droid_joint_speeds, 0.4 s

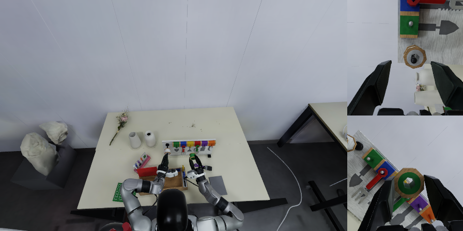R joints -24 -59 24 -36 7 18 -28, 340 -121 226, 91 30 29, 0 -70 71, 37. L joints -102 49 -97 -32 -50 64 61, 371 34 183, 96 -27 0, 0 -1 -100, 56. Camera -54 -19 1076, 65 0 -76, -4 -100 -3

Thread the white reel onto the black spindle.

[0.00, 0.00, 0.00, 0.00, 0.00, 0.00, 0.00, 1.00, 0.03, 0.00, 0.06, -0.08, -0.09, 0.09, 0.09, 0.31]
